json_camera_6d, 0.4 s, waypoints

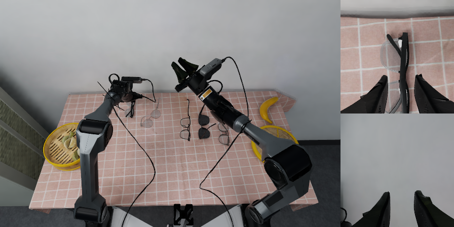R 28 -173 719, -66 -74 12, 71 -57 40, 26. L -210 -74 1069, -2 15 99, 100 2 2, 30. Camera 923, -1 -56 -83
{"right": {"position": [0.028, -0.173, 0.719], "rotation": [0.228, -0.357, -0.906, 0.715, -0.571, 0.405], "gripper": 0.026}, "left": {"position": [-0.210, -0.074, 1.069], "rotation": [0.014, -0.988, 0.151, 1.000, 0.018, 0.022], "gripper": 0.030}}

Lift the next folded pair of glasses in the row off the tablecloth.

{"right": {"position": [0.028, -0.173, 0.719], "rotation": [0.229, -0.358, -0.905, 0.714, -0.570, 0.406], "gripper": 0.026}, "left": {"position": [-0.206, -0.063, 1.133], "rotation": [0.015, -0.988, 0.152, 1.000, 0.018, 0.021], "gripper": 0.028}}
